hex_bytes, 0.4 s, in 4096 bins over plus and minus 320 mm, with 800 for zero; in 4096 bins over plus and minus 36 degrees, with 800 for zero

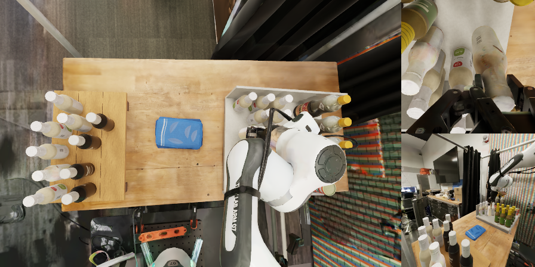R 283 690 74, 1 96 26, -100 0 3, 31. Camera 912, 13 99 9, 99 -14 0

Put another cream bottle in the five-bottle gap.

81573E882800800800FF9
